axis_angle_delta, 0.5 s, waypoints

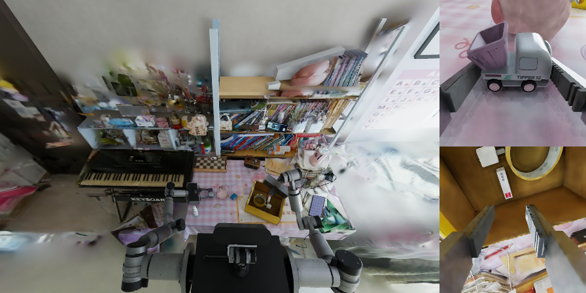R 484 -268 151, 26 -4 -96, 61 78 13, 30. L 535 166 20, 24 -89 -39, -97 -26 0, 58. Camera -112 44 1203, 70 4 -72, 4 -100 -2

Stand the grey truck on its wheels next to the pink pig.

right position: -0.2 0.0 -0.3; rotation: -0.22 0.85 0.47 0.4; gripper: 3.1
left position: 0.1 -0.1 -0.3; rotation: 0.76 -0.60 -0.24 0.5; gripper: 3.9
